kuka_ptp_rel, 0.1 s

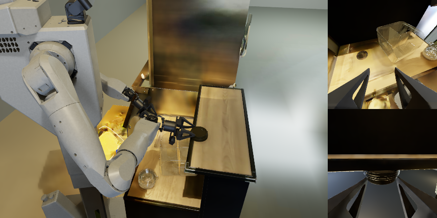R joints -31 -36 75 105 132 -8 80, 570 -82 335, 96 -24 -15, 24 97 0, 70. L joints -29 45 -10 -107 25 6 16, 400 267 184, 69 -52 -51, -60 -80 0, 60. Camera 306 -1034 1135, 10 82 -56, 99 -12 0

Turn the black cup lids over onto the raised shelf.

R: PTP_REL {A1 0.10, A2 -0.08, A3 0.24, A4 -0.07, A5 0.28, A6 0.02, A7 0.02}
R: GRIP(90.0)
L: GRIP(60.1)
